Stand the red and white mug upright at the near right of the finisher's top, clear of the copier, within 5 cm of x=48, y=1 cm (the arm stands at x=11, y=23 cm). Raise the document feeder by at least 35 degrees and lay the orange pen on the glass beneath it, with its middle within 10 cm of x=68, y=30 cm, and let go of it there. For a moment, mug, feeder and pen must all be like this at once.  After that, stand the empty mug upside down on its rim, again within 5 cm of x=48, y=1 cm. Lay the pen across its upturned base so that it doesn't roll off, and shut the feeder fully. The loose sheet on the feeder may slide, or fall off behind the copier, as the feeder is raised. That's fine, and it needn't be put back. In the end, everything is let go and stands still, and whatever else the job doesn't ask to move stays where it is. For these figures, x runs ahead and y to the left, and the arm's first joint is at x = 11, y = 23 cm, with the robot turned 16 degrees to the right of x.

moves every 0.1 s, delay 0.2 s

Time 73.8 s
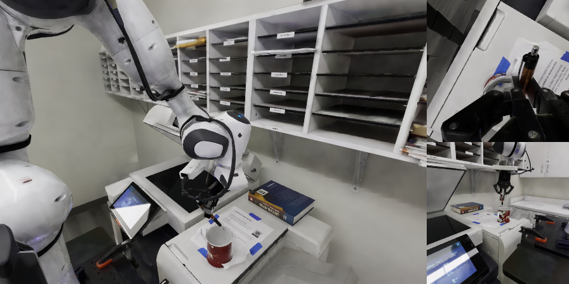C520 R495615393475596511531497595014e435471343

R489494493497501504490
R492493494498501503490
R495494496
R497495498
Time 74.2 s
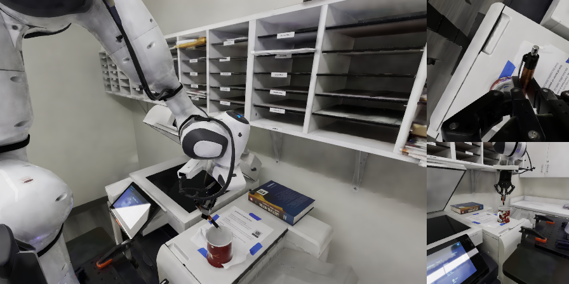C520 R492615391472596509531500595014e435471341

R498498499
hold
hold
hold
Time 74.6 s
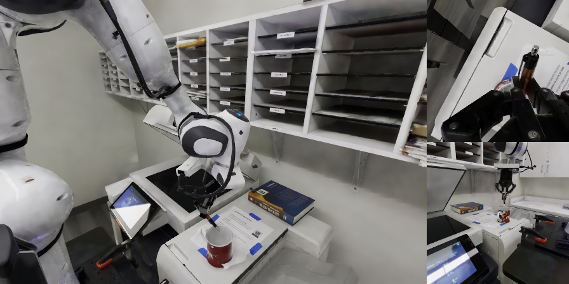C520 R492613390472595509532500595014e434470340

R501501501
R502501501
R502501501
R502501501
R502501501
R502501501
R497503508500498496490
R493505515499497493490
R485508526498494487490
R478510534498493483490
R476509532499493484490
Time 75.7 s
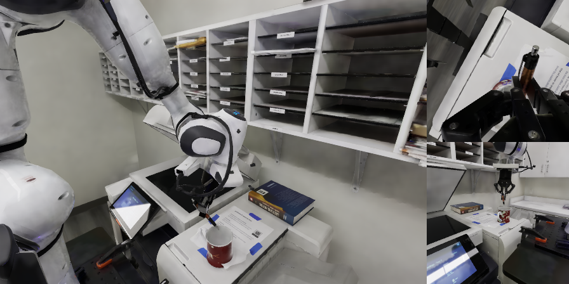C520 R490614393476597507529500596014e433470340

R474508533500493484490
R475507533500493483490
R479506528500494484490
R477507531500493484490
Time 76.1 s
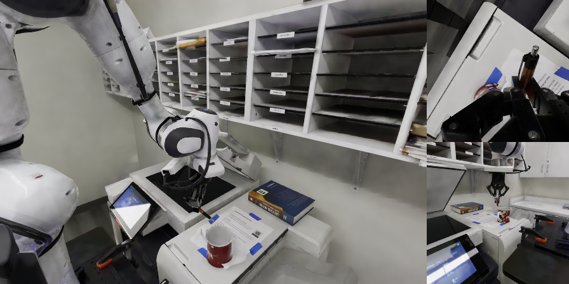C520 R484617403490599503522499598014e430470342

R476508533500493483490
R479508530501494485490
R477511533500493485490
R477513535500493485490
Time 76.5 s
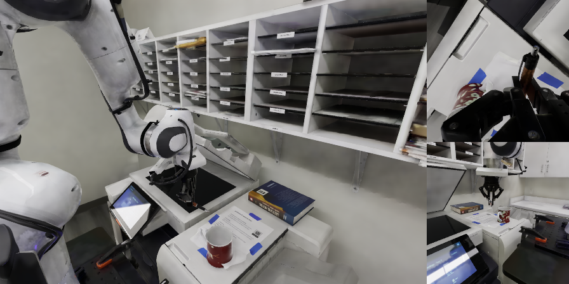C520 R477618414510599501513497599014e428470345

R480513532499494486490
R482514536499493485490
R484514539499493484490
R487513536498494485490
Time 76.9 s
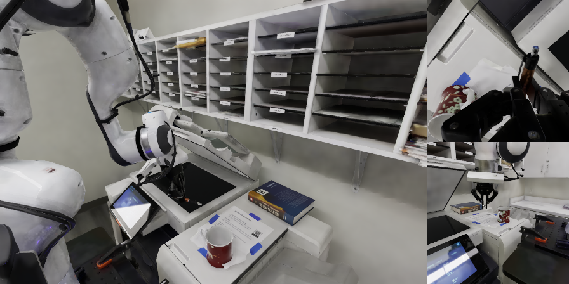C520 R468621422525597502505497600014e425471351

R487514537497494484490
R488515540496493483490
R491514536497494485490
R494518539497495487490
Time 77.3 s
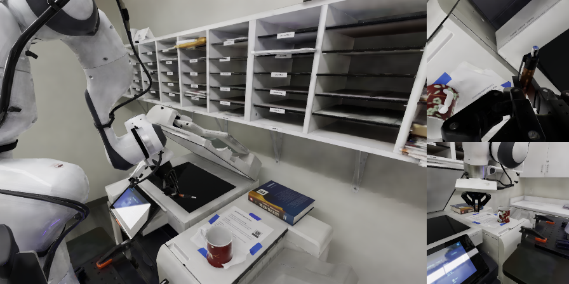C520 R462623432540592504498497600014e421474359

R497521541497496489490
R500520536497496491490
R504524538498497493490
R507528540498498496490
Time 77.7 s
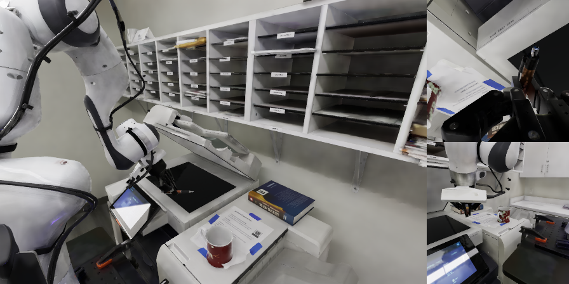C520 R459626441548587505494498600014e417479368

R508527536498499497490
R508530538
R508533538
R506529531
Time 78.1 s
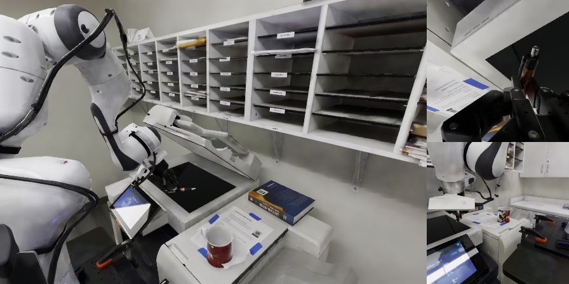C520 R461630452553585506491499600014e414485377

R505529529497500501490
R504527526496499501490
R503524522496499502490
R502525518496499502490
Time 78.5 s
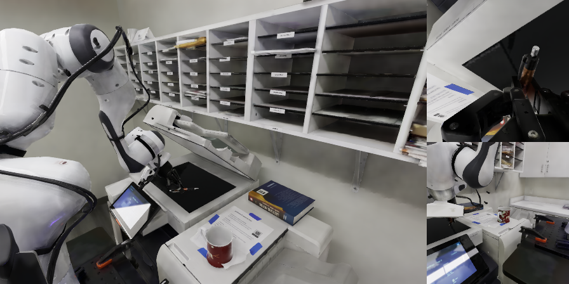C520 R463636461554584506493497600014e414493384

R501525513496499502490
R500524509496499502490
R499520505496499502490
R497519503496499502490
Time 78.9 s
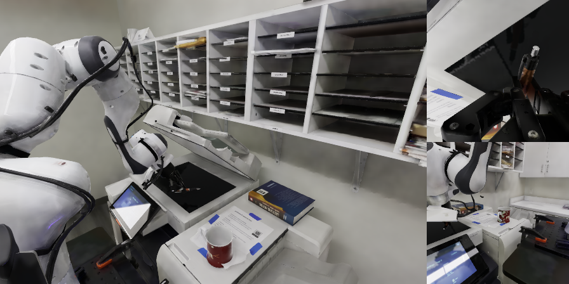C520 R465640466554584506493498600014e414498389

R497518501497499503490
R496519500497499503490
R496519499497499503490
R496519500497499503490
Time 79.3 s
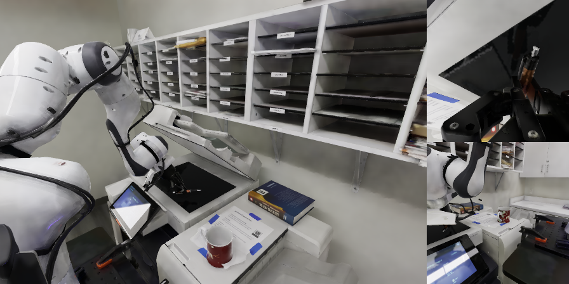C520 R465643467555583505492499600014e414501391

R495519500498499503490
R495517501498499503490
R495514501498499503490
R495512501499499504526
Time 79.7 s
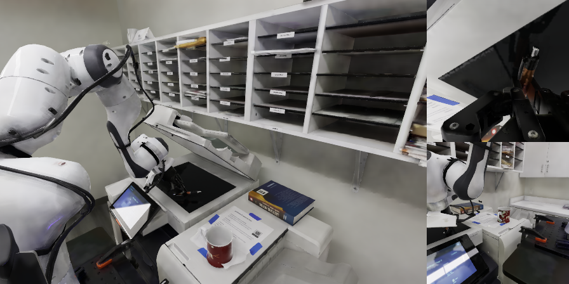C520 R465645467555583505492500600014e414502392

R494511501499499504526
R494511501499499504525
R494511501499499504517
R495510500499499503508
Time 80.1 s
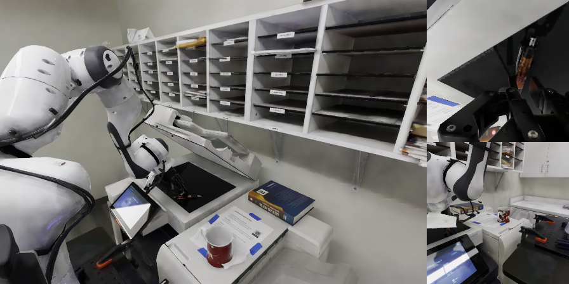C520 R465646467555583505492500600031e414503392

R497508500
R499505501
R499502501
hold
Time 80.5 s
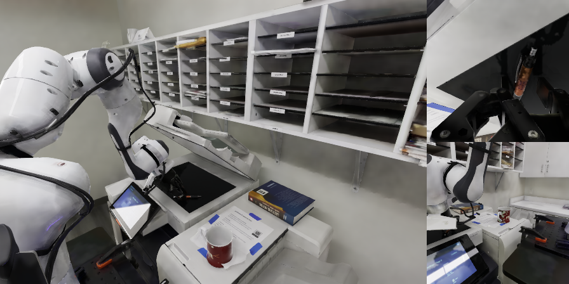C520 R464649467553585504491500600040e415504393

hold
hold
hold
hold
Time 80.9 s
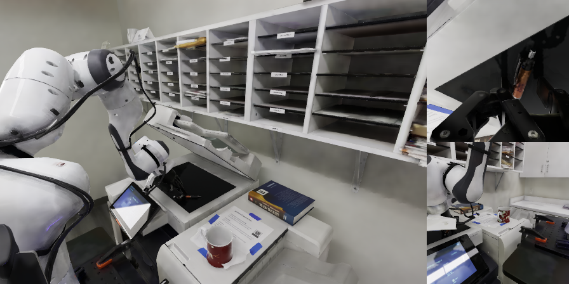C520 R464649468553585505491500600040e415503393

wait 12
R495490498
R489481498
R481465492499503500500
R474451483499505500500
R479451468498509499505
R486457455498512499505
R493466448498514499500
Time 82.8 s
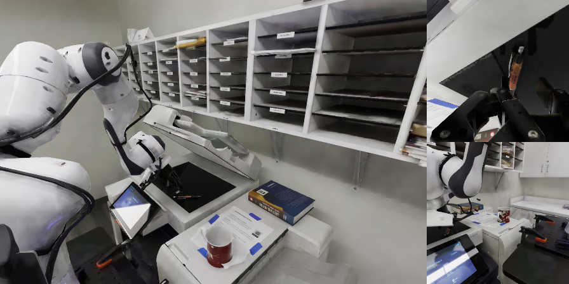C520 R459641468553585504493499600040e413499389

R499473444499516499500
R501476444499518498500
R502477444500519498500
R501482459500514498500
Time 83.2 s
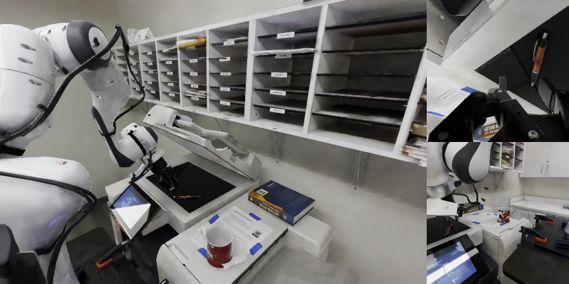C520 R458631454553584495507502600045e413488380

R505483459500514498500
R510484456500515498500
R513485453500516497500
R518487452501516497500
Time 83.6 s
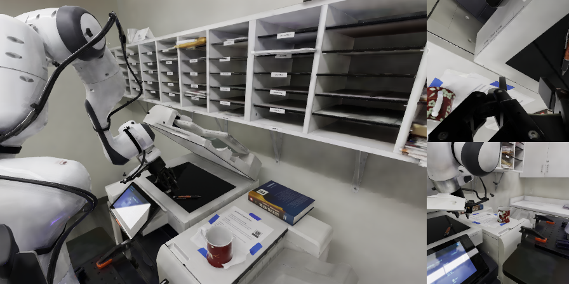C520 R458628444553584488518502598045e414484375

R521489452501515497500
R524491452501515498500
R527492453501515498500
R529493454501514497500
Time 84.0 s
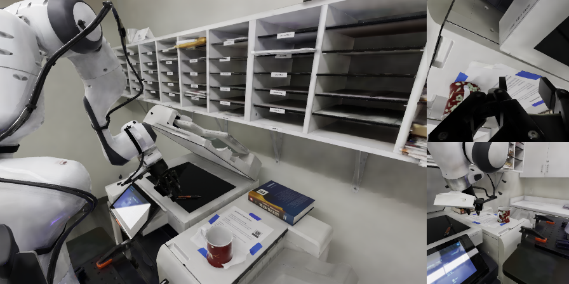C520 R464626431552583480531503595045e415480370

R530493455501514497500
R522494468501510497500
R522493470501509497500
R521493472502509497500
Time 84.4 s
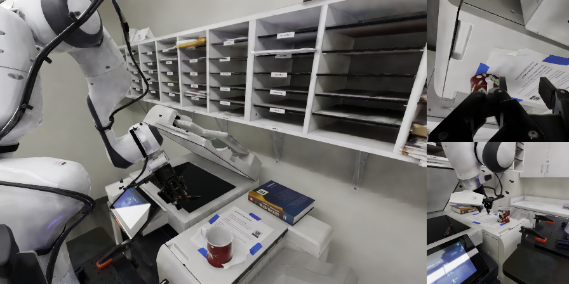C520 R471626418550582473543503590045e418478367

R523494472502509496500
R522494474502508496500
R519494478502506497500
R513494486502504497500
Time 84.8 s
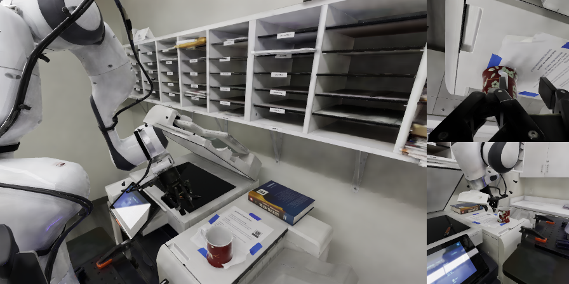C520 R477626410548582468551503586045e421477365

R512494489502504497500
R511494491502504497500
R511495490502503497500
R512495490502503497500
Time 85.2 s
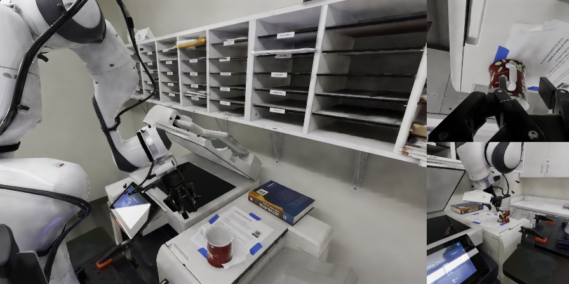C520 R480626405547582466555503584045e422477364

R512495490502503497500
R512494491502503498500
R511494492502503498500
R509494494502502498500
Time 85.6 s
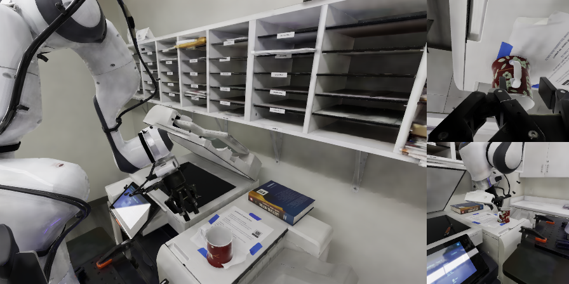C520 R481626403546581464557504582045e423476363

R508495496502502498500
R506495498502501498500
R506495499502501498500
R506495499502501498500
